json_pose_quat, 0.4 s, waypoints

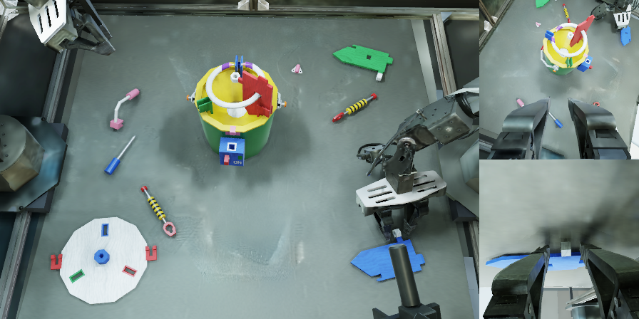R -116 -276 14, -41 -12 -90, 27 -96 0, 32. L 75 217 309, 9 -56 -83, -92 -36 14, 23. Camera -374 3 836, 44 2 -90, 3 -100 -1
{"right": {"position": [-0.116, -0.276, 0.014], "rotation": [0.032, 0.967, 0.132, -0.217], "gripper": 0.032}, "left": {"position": [0.075, 0.217, 0.309], "rotation": [0.217, 0.800, -0.523, 0.200], "gripper": 0.023}}

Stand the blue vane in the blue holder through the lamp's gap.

{"right": {"position": [-0.115, -0.276, 0.013], "rotation": [0.028, 0.967, 0.131, -0.216], "gripper": 0.000}, "left": {"gripper": 0.024}}
